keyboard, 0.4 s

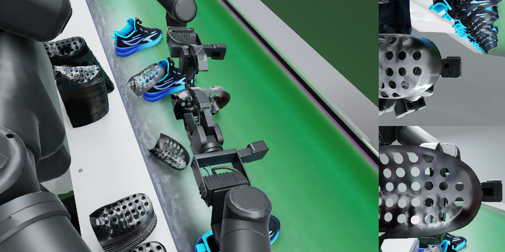R 2 507 443, -28 2 96, -16 98 -7, 87. L 33 515 487, 23 -3 -97, 15 -99 7, 108. Camera 793, 0 81 59, 100 0 0

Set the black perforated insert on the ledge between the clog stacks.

R> x27 L> d9 r1 s39
